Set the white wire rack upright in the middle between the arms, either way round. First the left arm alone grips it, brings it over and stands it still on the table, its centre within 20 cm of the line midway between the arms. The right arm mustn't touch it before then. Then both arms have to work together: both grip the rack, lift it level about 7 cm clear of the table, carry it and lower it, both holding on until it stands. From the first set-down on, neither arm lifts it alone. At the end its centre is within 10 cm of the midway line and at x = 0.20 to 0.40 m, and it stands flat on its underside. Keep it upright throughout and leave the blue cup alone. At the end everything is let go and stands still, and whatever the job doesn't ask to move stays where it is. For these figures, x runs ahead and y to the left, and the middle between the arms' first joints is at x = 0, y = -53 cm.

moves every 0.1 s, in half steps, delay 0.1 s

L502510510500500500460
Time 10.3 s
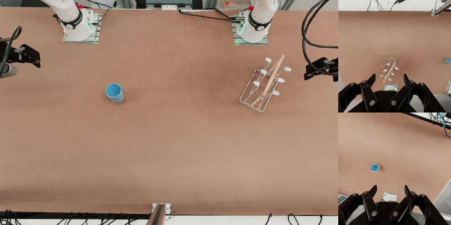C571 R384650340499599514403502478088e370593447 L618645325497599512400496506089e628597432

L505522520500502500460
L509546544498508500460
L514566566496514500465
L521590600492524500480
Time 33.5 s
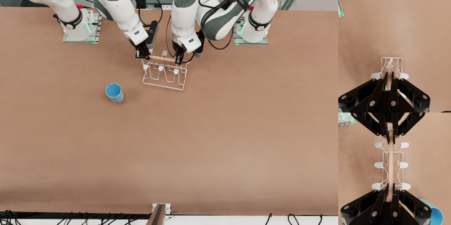C571 R477718396525596493477499403015e381592460 L515717388501600498478498402015e612597438

R494518502 L490524496
R494514502 L490520496
R494512502 L490518496
R492512502 L490518496
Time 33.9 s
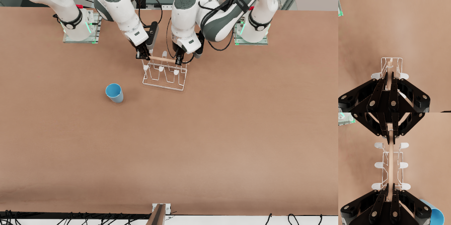C571 R477719396526596493477499403015e381592459 L515718388501600498478498402015e612597437

R492512504 L490518498
R492512504 L488516500
R490512506 L488512500
R490512506 L488508502
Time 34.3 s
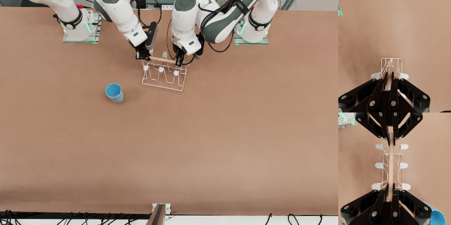C571 R477719395528596493477500403016e381592459 L516719388501600498479499402016e612598436

R490512506 L488508502
R490512506 L488508502
R490512506 L488508502
R490512506 L488508502
R490512506 L488508502
R490512506 L488508502
R490512506 L488508502
R490512506 L488508502
R490512506 L488508502
R494506504500498504524 L492502498502500504524
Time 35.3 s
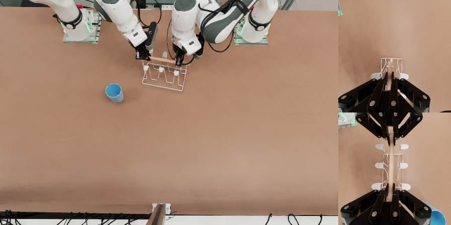C571 R477719395528596493477500403015e381592459 L516719388501600498479499402015e612598435

R498500502500498504524 L496494494502500504524
R498500502500498504524 L496494494502500504524
R500498500500498502516 L498494496502500502514
R506478494 L502480500
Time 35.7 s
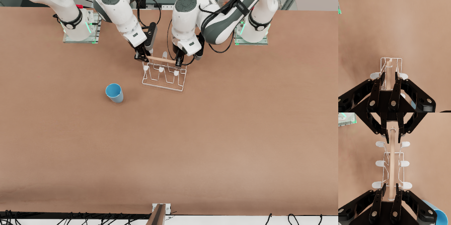C571 R476720397527596495478501403037e381592459 L515719387500600499480499402038e612598435

R508460492 L502466502
R502430494 L508436502
R496398494 L516408502
R482366498 L538378501
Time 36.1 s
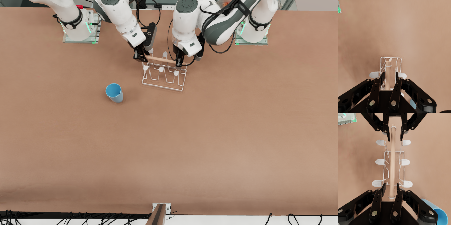C571 R475720397526596495478501402039e380592461 L515717386498600500481500402039e612597436

R470346501 L558358499498506496500
R458350505 L572362498494506494500
R450362507 L578374502492506492500
R458392505 L568402508492506492500
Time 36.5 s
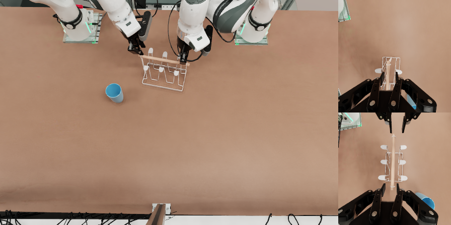C571 R470704398526596495479501402039e372591470 L519702383497600502482502402039e613594449

R464420505 L554426513496508494500
R478448503 L534454517498508498500
R490466500 L521474521502508500500
R496474498 L513486524504508500500
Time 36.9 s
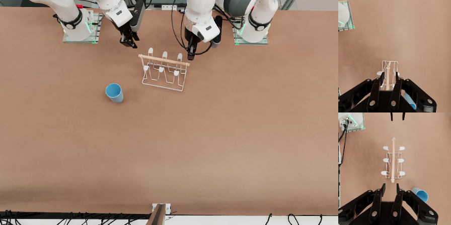C571 R465695399526596495479500402039e365591478 L526692381500600498482498402039e611593462

R500476496 L511490526504506500500
R502474496 L509490526504506500500
R502472494 L509488526504508500500
R504472496 L509488522502506500500
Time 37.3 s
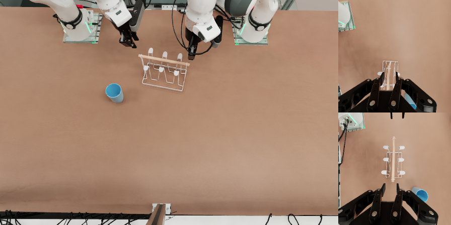C571 R464695399526596495478500402039e364591478 L526692382500600499481499402039e611593463

R504476498 L508486514
R504482500 L506488506
R504490502 L506492502
R504498502 L504498500
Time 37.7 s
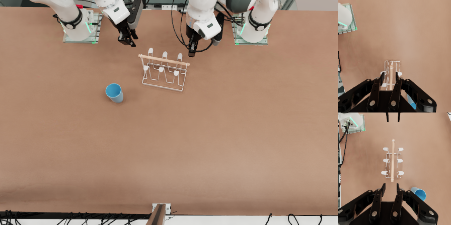C571 R464691398527596494478500402039e363591480 L527691385500600500479500402039e611593466

R504504500
R504504500 L500504496
R504504500 L496504496
R504504500 L496502496
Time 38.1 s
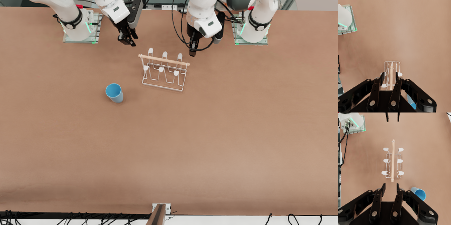C571 R464691399527596494478500402039e363591480 L528690385500600499479499402039e611593469

R504504500 L494502498
R504504498 L492502500
R504506498 L492502500
R502504498 L492502500
R504504498 L492502500
R504502498 L492502500
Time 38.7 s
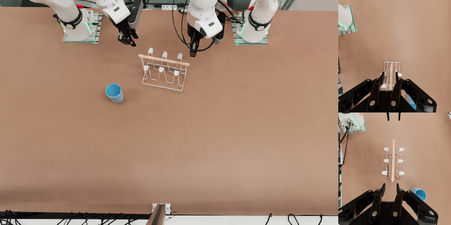C571 R464691399527596494478500402039e363591480 L528690384500600499479499402039e611593469

R504500498 L492502500
L492502500
L492500500
L492500500
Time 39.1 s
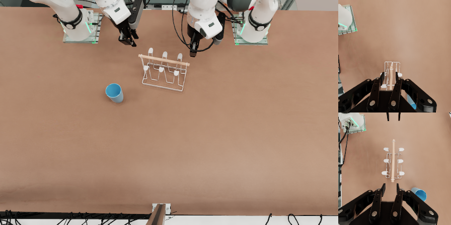C571 R465691399527596494479500402039e364591479 L528691385500600500479500402039e611593468

L492498498
L494496498
L496496498
hold
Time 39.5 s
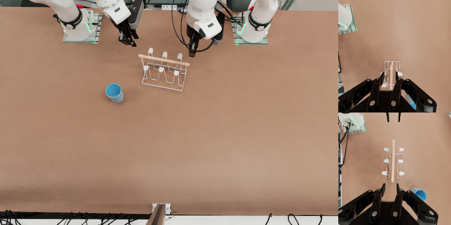C571 R465691399527596494479500402039e364591479 L527691385500600500479500402039e611593467

hold
hold
hold
hold
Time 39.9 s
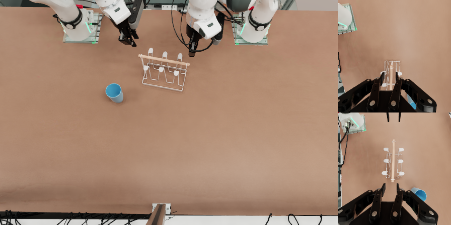C571 R465691399527596494479500402039e364591479 L527691385499600500479500402039e611593467

hold
hold
hold
hold
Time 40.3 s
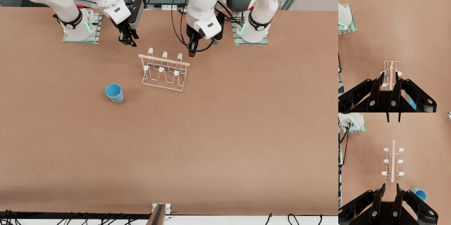C571 R465691398527596494479500402039e364591479 L527691385499600500479500402039e611593467

hold
hold
hold
hold
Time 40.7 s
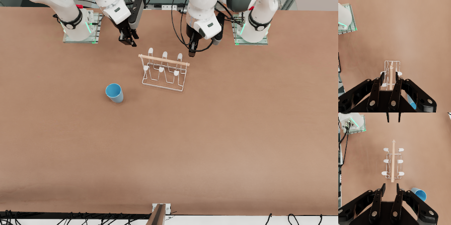C571 R465691398527596494479500402039e364591479 L527691385499600500479500402039e611593467

done
